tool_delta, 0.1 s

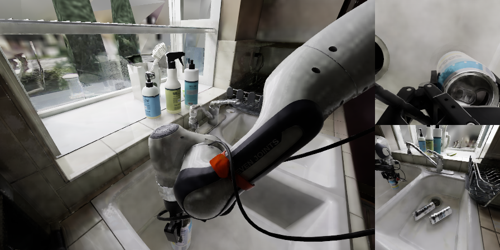R -15 522 231, 10 99 -14, -31 -10 -95, 65. Camera 400, 0 52 85, 100 0 0

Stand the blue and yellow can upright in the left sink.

R481491537504499502499
